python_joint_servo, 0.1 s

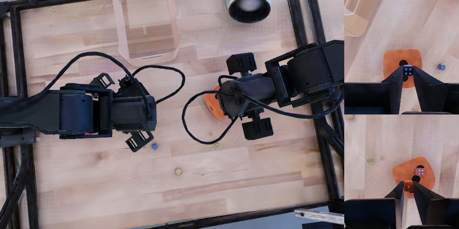R joints 9 85 60 -50 1 4, -38 -160 126, -2 25 -97, 100 7 0, 13. L joints -5 102 78 -55 -8 -34, -23 95 124, 13 -20 -97, -88 -47 -2, 13. Camera -97 -2 703, 9 0 -100, -14 -99 -1
right.servo_j([0.151, 1.479, 1.044, -0.880, 0.015, 0.073])
right.gripper.move(0.013)
left.servo_j([-0.085, 1.779, 1.357, -0.966, -0.138, -0.585])
left.gripper.move(0.013)

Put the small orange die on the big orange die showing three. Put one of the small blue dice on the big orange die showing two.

right.gripper.move(0.000)
left.servo_j([-0.071, 1.785, 1.359, -0.957, -0.135, -0.552])
left.gripper.move(0.000)
